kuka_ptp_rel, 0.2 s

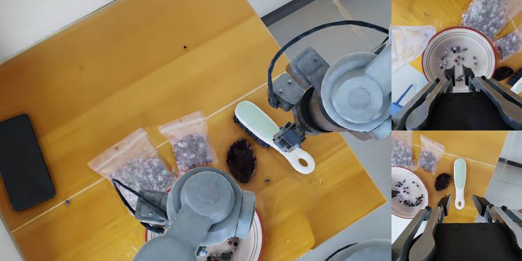R joints 40 37 -106 128 148 1 56, 324 -186 109, 15 -1 -99, -9 -100 0, 53. L joints -3 -61 67 -106 -154 -19 -78, 340 36 55, 0 0 -100, 47 -88 0, 16. Camera 256 143 1139, 18 -22 -96, -77 -63 0

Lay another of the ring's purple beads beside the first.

R: PTP_REL {A1 -0.17, A2 -0.08, A3 0.17, A4 0.00, A5 -0.12, A6 -0.08, A7 0.11}
R: GRIP(54.3)
L: PTP_REL {A1 0.50, A2 -0.22, A3 0.43, A4 0.31, A5 0.45, A6 -0.16, A7 0.54}
L: GRIP(15.8)
